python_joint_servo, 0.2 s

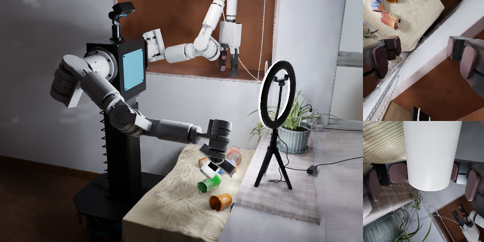R joints -29 71 64 -32 -89 -103 -62, 565 -146 165, -19 85 -50, -84 13 53, 52. L joints -15 101 54 68 85 -148 15, 463 416 456, -2 -1 -100, -71 71 1, 102. Camera 935 -1682 943, -32 88 -34, 94 34 0
right.servo_j([-0.507, 1.244, 1.109, -0.564, -1.554, -1.795, -1.088])
right.gripper.move(0.052)
left.servo_j([-0.256, 1.763, 0.939, 1.189, 1.478, -2.591, 0.267])
left.gripper.move(0.102)

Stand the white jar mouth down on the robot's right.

right.servo_j([-0.670, 1.168, 1.125, -0.632, -1.382, -1.766, -1.253])
right.gripper.move(0.030)
